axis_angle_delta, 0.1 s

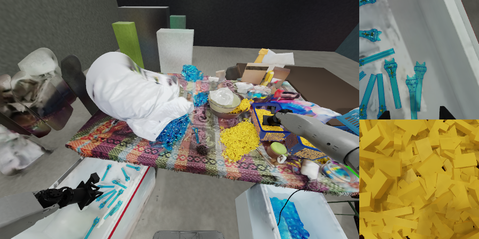R 756 -555 55, 52 -9 -85, -18 -98 0, 9. L 326 481 1, 35 -31 -88, -66 -75 0, 35. Base. Camera 161 59 715, 69 0 -72, 0 -100 0

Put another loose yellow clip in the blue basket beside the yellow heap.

right position: 0.0 0.0 -0.1; rotation: -0.87 0.48 0.10 0.1; gripper: 2.4
left position: 0.0 0.0 0.0; gripper: 3.5
base: 0.0 0.0 0.0
